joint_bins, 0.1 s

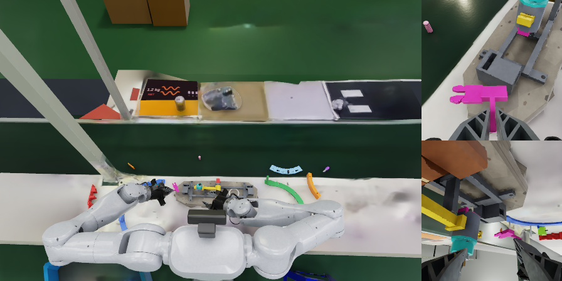R joints -34 -31 -15 -132 -122 -12 21, 283 32 141, 41 73 -55, -87 50 1, 45. L joints 100 -4 -61 -113 -46 6 -24, 328 216 98, 38 -60 -71, -87 -50 -4, 5. Camera -124 -32 1317, 53 4 -85, 3 -100 -2

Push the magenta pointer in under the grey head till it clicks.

128 128 128 128 128 128 128 140 128 129 128 127 128 128 128 0
